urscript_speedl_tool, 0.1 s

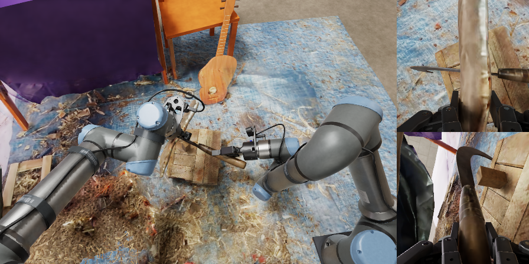R 71 959 448, -96 29 5, 29 92 28, 33. L -76 839 473, 15 93 35, 91 0 -41, 36. Camera 1135, 0 87 50, 100 0 0

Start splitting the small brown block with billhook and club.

speedl(in_tool([-0.005, 0.011, 0.002, 0.00, 0.00, 0.00]), a=5) # right
rq_move(255) # right
speedl(in_tool([0.000, 0.000, 0.000, 0.00, 0.00, 0.00]), a=5) # left
rq_move(255) # left
